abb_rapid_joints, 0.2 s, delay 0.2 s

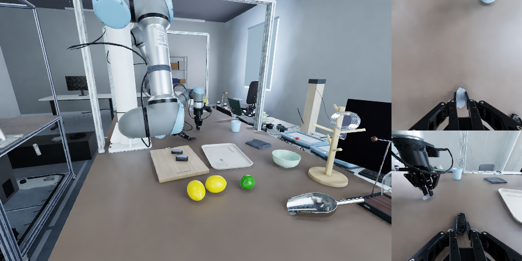R joints 4 -61 83 -53 39 71, 384 -65 16, 81 13 -57, 15 -99 -1, 29. L joints -35 -136 -74 -100 -113 -65, 506 100 28, 0 1 -100, 0 -100 -1, 25. Camera 49 -1247 464, 29 91 -31, 95 -31 0
T_ROB_R: MoveAbsJ [3.9,-60.5,83.5,-53.1,38.8,70.9], vmax, fine, tool0;
T_ROB_R: g_MoveTo 29.2;
T_ROB_L: MoveAbsJ [-34.7,-136.5,-74.3,-99.6,-112.9,-64.6], vmax, fine, tool0;
T_ROB_L: g_MoveTo 24.6;

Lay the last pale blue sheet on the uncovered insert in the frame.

T_ROB_R: g_MoveTo 0.0;
T_ROB_L: MoveAbsJ [-26.7,-145.4,-73.1,-94.9,-107.9,-81.2], vmax, fine, tool0;
T_ROB_L: g_MoveTo 0.0;
